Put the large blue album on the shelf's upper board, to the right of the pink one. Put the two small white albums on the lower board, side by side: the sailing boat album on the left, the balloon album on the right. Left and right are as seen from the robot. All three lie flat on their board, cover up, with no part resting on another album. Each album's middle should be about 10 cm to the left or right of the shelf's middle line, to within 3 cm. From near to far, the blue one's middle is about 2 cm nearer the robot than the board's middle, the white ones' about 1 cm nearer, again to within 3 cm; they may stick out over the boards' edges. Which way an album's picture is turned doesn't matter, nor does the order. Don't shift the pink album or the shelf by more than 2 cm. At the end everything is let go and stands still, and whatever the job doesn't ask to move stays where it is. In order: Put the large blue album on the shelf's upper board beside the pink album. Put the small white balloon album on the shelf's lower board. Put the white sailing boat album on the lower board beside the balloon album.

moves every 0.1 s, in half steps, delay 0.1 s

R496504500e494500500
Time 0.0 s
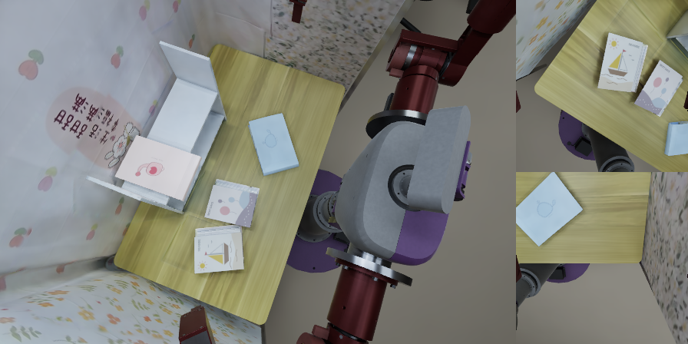C577 R524644396499600497536503593092e614563390 L468657203476596512470481593092e576566192

R485514501504500494500e468498501 L504502500
R473530497508498488500e440498506 L504502500
R458548490511496483500e412500510
R447566484514494480500e387506513
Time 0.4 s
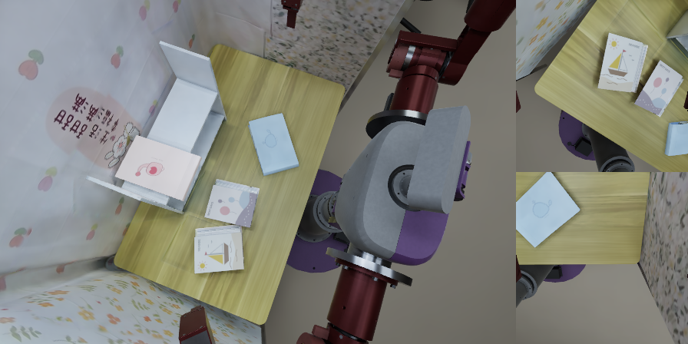C577 R519650395506600501535497594092e604564392 L468657203476596512470481593092e576566192

R438582477514492480500e370516513
R431598466513490478500e354532515
R430614452511490479500e341548516
R431628439509488479500e339568515
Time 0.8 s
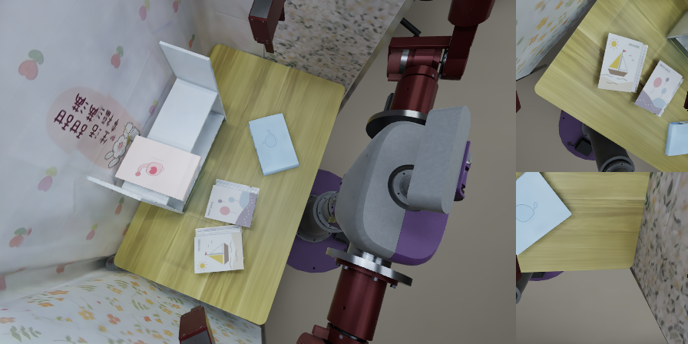C577 R505669387520597511528484595092e576571395 L468657203476596512470481593092e576566192

R436640422505486481500e337588511
R443650402500486483500e342608507
R456658386496488484500e351628502
R471658374493490488500e364642497
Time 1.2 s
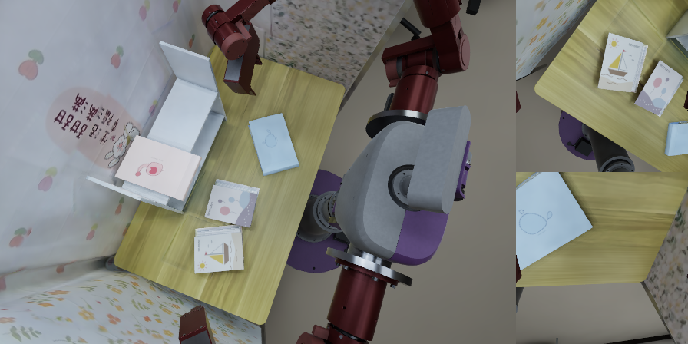C577 R492700368529595514517481597092e544592397 L468657203476596512470481593092e576566192

R486652364489492489500e383650491
R499640359485496489500e402654484
R508626360483498489500e421654479
R517610365484502491500e439646474
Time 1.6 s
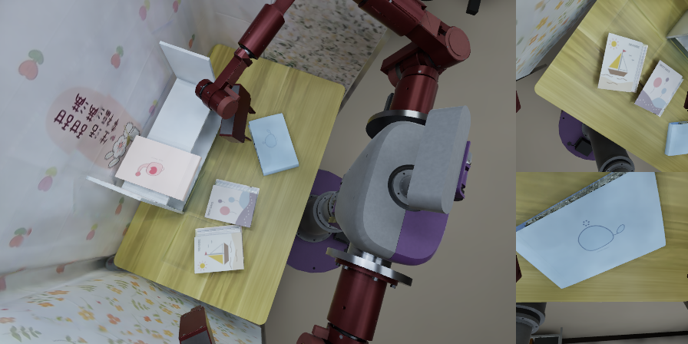C577 R490728339535594505514490598092e523621395 L468657203476596512470481593092e576566192

R523592376486504491500e455634472
R525574392486504491500e470616473
R524556412488506492500e481594477
R518540435492506495500e489568483
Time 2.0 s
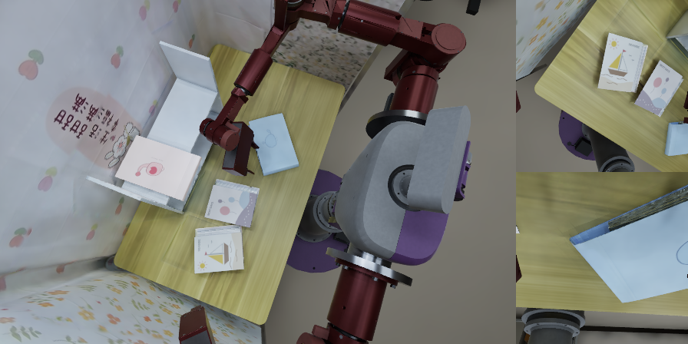C577 R494744316540591494518499598092e515644391 L468657203476596512470481593092e576566192

R513524461e495542487
R508510486e497516493
R503504497
R502504499
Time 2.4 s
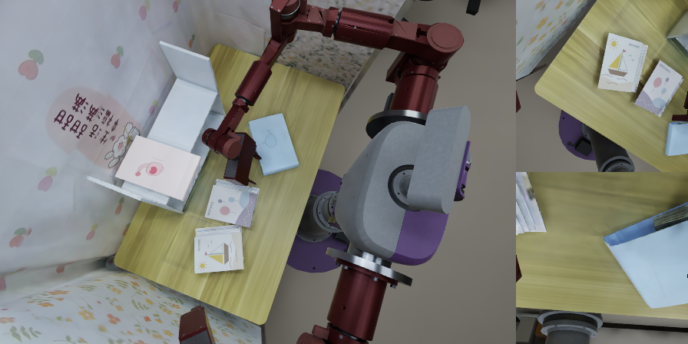C577 R495746311541591491520501598092e514651389 L468657203476596512470481593092e576566192

R504504499
R504504499
R502504499
R502502499
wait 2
R500500500500500500460
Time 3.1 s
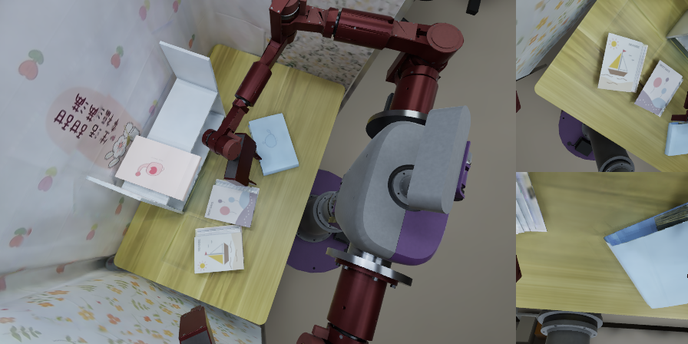C577 R495746311541591491519501598092e514651389 L468657203476596512470481593092e576566192

R500500500500500500460
R500500500500500500460
R500500500500500500460
R500500500500500500460
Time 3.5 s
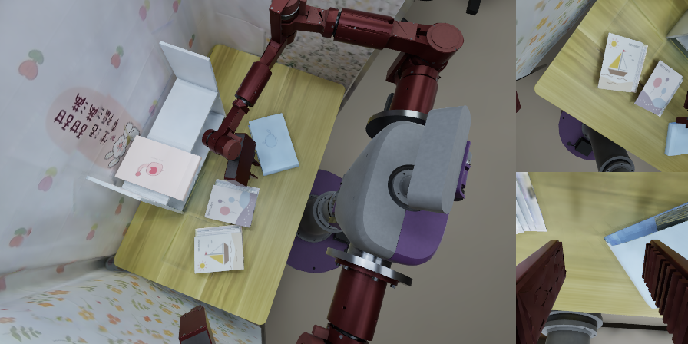C577 R495746311541591491519501598015e514651389 L468657203476596512470481593092e576566192

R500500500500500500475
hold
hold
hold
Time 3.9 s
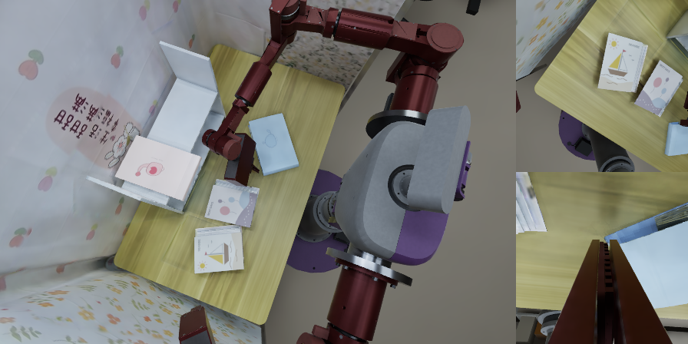C577 R495747311541591491519501598000e514655389 L468657203476596512470481593092e576566192

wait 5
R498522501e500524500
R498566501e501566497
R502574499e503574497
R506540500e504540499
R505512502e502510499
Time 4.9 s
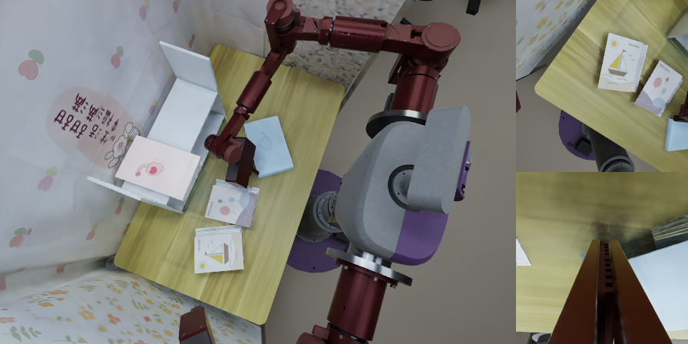C577 R495756311540591491519501598000e514661389 L468657203476596512470481593092e576566192

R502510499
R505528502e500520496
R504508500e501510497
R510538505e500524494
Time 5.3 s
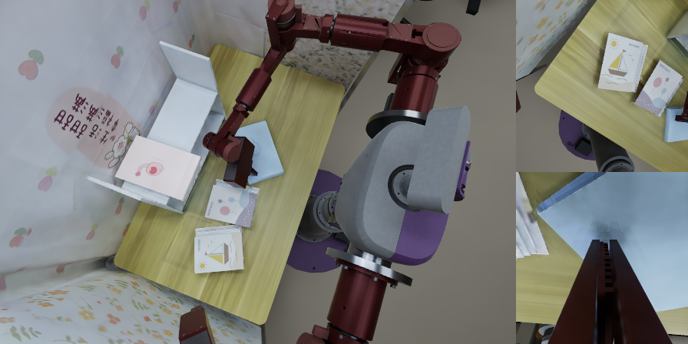C577 R494755310540591490520502598000e514660389 L468657203476596512470481593092e576566192

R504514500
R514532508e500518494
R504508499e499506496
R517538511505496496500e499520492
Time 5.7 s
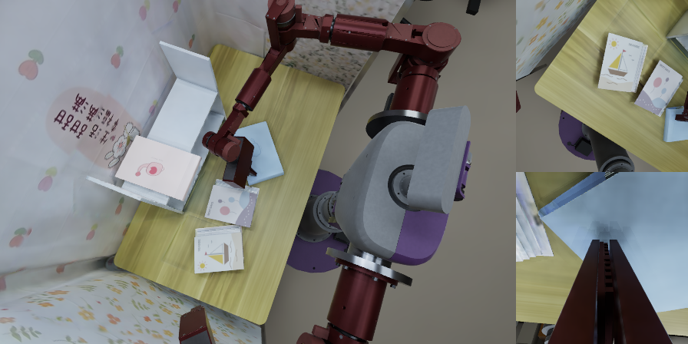C577 R493755310540591490520502598000e514660389 L468657203476596512470481593092e576566192

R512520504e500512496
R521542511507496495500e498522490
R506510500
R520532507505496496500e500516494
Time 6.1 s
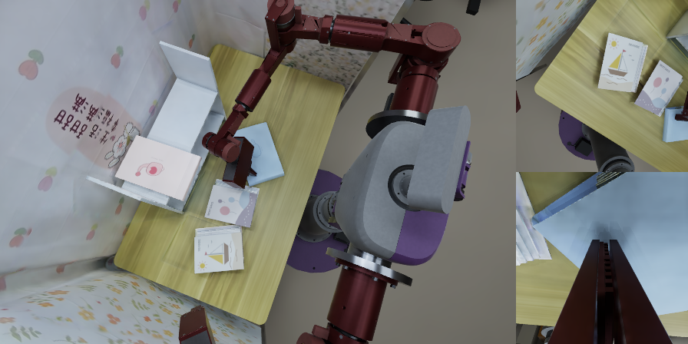C577 R493755310540591490521502598000e514661389 L468657203476596512470481593092e576566192

R506510500e499504498
R509514501
R521532509505496496500e500514496
R523534510505496496500e500516494
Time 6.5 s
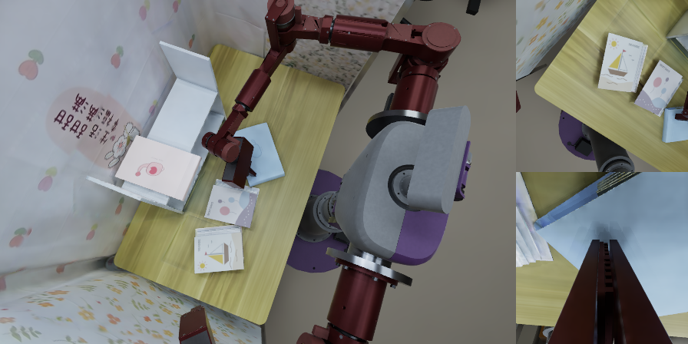C577 R493755310540591490521502598000e514661389 L468657203476596512470481593092e576566192

R509520507e499510498
R509510501
R524534512505494496500e500516494
R506508500
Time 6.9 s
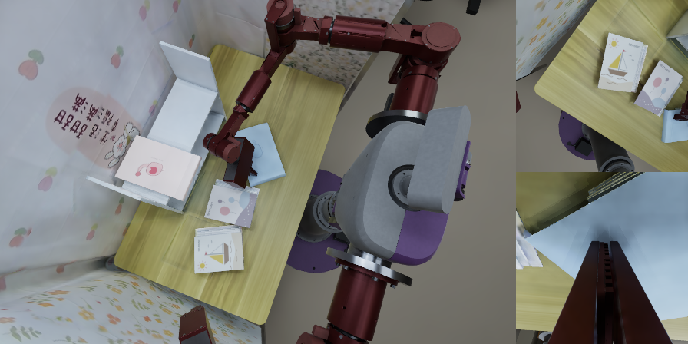C577 R492753309539591488521503598000e514661389 L468657203476596512470481593092e576566192

R521532509505494496500e500516494
R514518508e500508496
R507508502
R523532510505496496500e500514496
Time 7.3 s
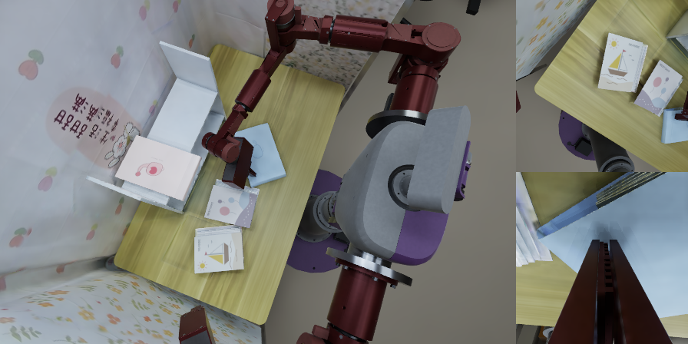C577 R493755310540591490520502598000e514661389 L468657203476596512470481593092e576566192

R514520508e499508498
R510514505
R522534513507496495500e500516494
R513520506e500510496
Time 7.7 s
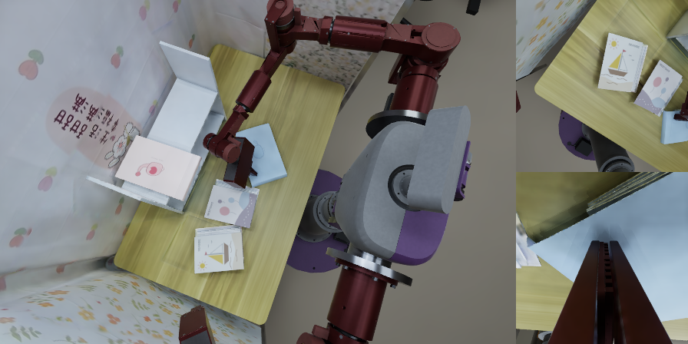C577 R493755310540591490521502598000e514661389 L468657203476596512470481593092e576566192

R511514502
R523532510505496496500e500516496
R509510501
R521530509503496497500e500514496
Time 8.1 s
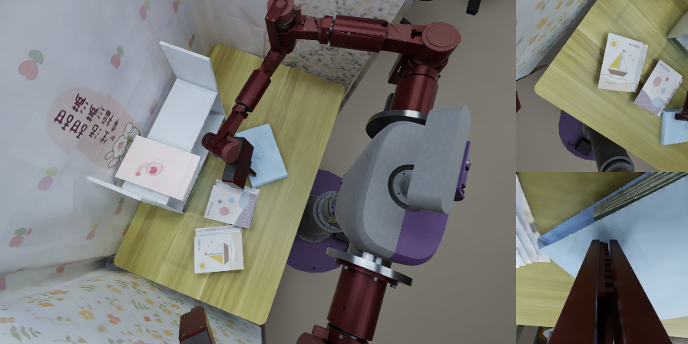C577 R493755310540591489521502598000e514661389 L468657203476596512470481593092e576566192

R514520508e499508498
R509510501
R523534515507494495500e500516494
R505508502
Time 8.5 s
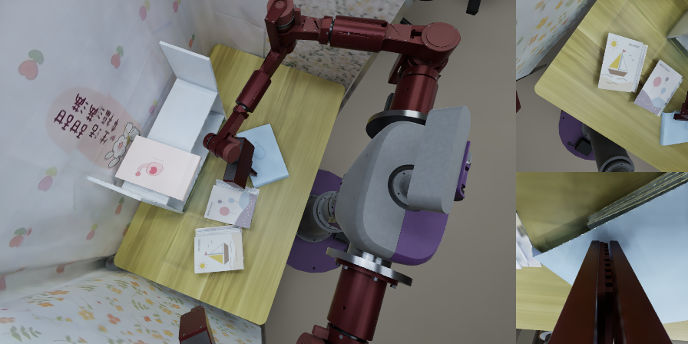C577 R493754309540591489521503598000e514661389 L468657203476596512470481593092e576566192

R520532512505496496500e500514494
R509510501e499504498
R527540513507494495500e499518492
R510512503
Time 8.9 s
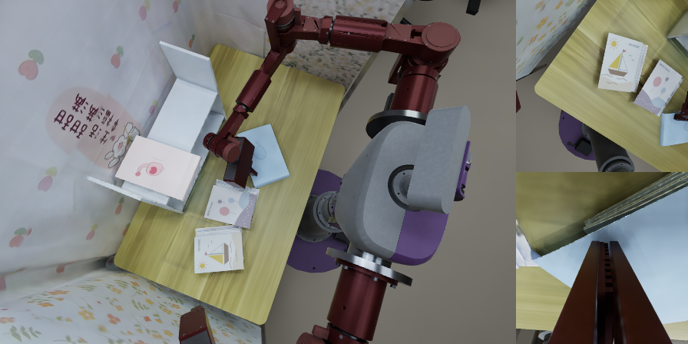C577 R492753309539591488521504598000e514661389 L468657203476596512470481593092e576566192

R523534510507494495500e499518492
R507510502
R525536510507494495500e499518492
R527538509507494495500e499520492
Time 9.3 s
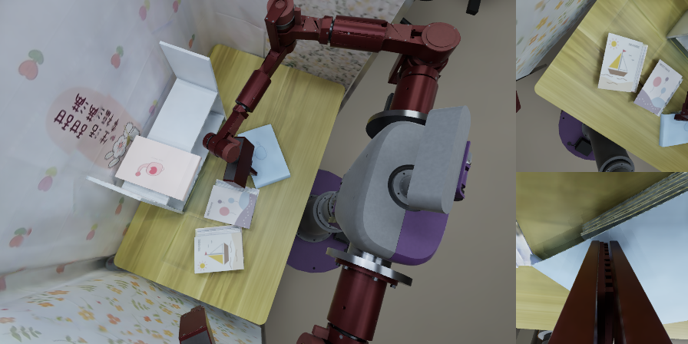C577 R493755311540591490521502598000e514661389 L468657203476596512470481593092e576566192

R509512501
R526538507507494495500e498520490
R508510499
R526538507505494496500e499520492
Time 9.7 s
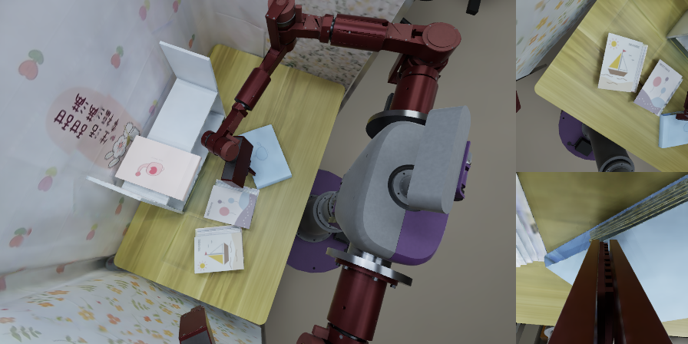C577 R492754310539591489521503598000e514660389 L468657203476596512470481593092e576566192

R508510499e501508497
R532542505506494493500e498524490
R508510499
R527536504504494494500e498520490
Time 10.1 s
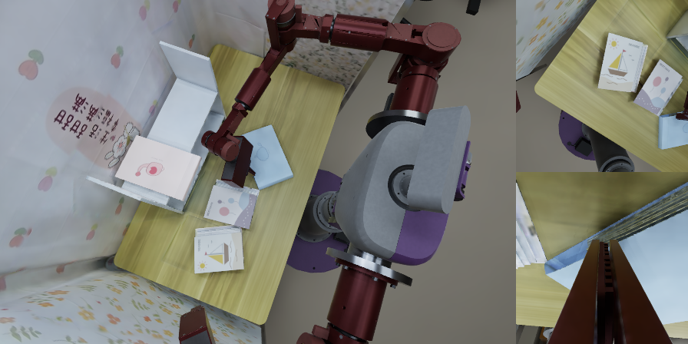C577 R492754310539591489521502598000e514660389 L468657203476596512470481593092e576566192

R509510496
R527534503505494496500e499518492
R506508500
R523532504505496496500e499516492
